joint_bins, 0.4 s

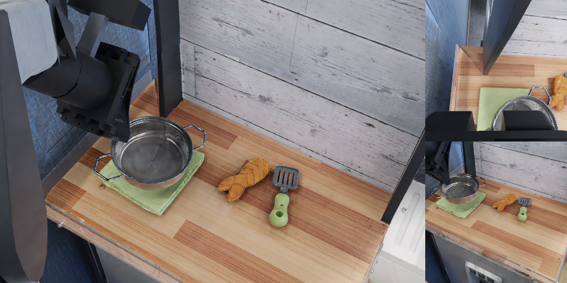R joints 39 96 62 -33 26 31, 301 176 67, 56 -12 -82, 0 -99 14, 5. Camera 0 -141 605, 52 31 -79, 52 -86 0

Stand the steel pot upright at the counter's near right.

109 110 108 132 125 122 0
